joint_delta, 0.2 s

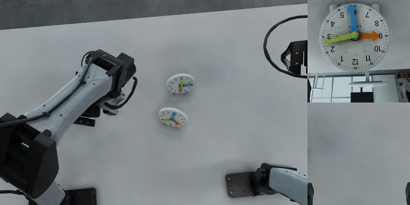R joints -13 77 98 -83 -6 -12, 277 -345 303, 47 0 -88, 1 -100 0, 98. L joints -35 109 82 -86 -35 53, 274 227 112, 6 66 -75, -99 10 1, 98. Camera 55 20 802, 28 -3 -96, -10 -100 0

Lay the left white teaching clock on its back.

L513492470536492522500
